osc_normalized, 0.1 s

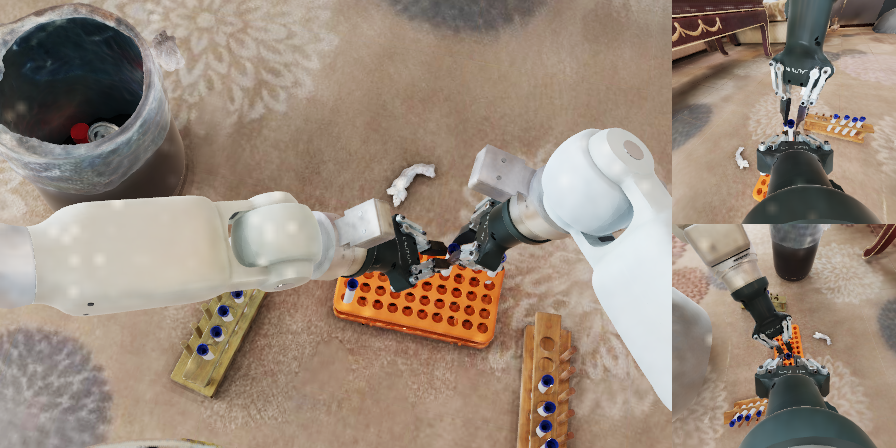R 481 -43 234, 1 34 -94, 100 -3 0, 24. L 485 -43 197, 39 -63 -67, -88 -47 -6, 12. Camera 87 -15 1212, 36 12 -92, 31 -95 0

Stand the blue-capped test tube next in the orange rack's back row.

[-0.009, -0.023, 0.025, -0.002, 0.002, 0.005, 0.50, 0.011, -0.003, -0.016, 0.000, 0.000, 0.000, 1.00]
